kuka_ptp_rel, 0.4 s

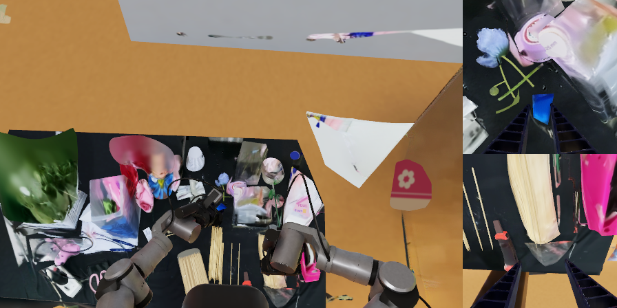R joints -63 -63 67 -119 -74 82 -19, 279 -186 132, 0 0 -100, 0 -100 0, 59. L joints -51 18 -46 -46 54 27 105, 546 24 11, 54 -44 -72, -64 -77 -1, 30. Camera 47 -34 1371, 48 1 -88, 4 -100 1

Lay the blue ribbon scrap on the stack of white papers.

R: GRIP(60.3)
L: PTP_REL {A1 3.69, A2 5.75, A3 0.57, A4 -15.12, A5 -9.06, A6 6.66, A7 -11.44}
L: GRIP(24.9)
